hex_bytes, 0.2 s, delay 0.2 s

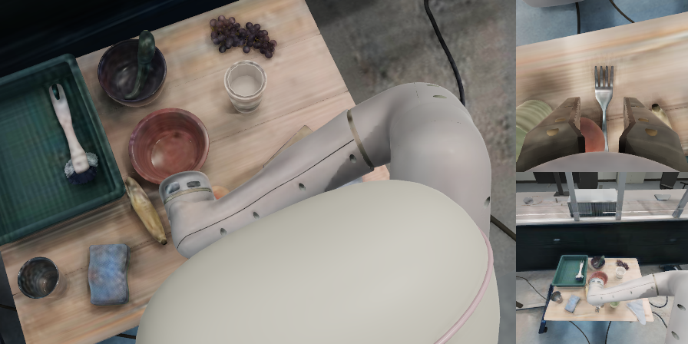R -97 1210 234, -1 100 2, -98 0 -21, 49. Camera 1277, 0 96 29, 100 0 0

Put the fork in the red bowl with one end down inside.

8077FE807800800800B05
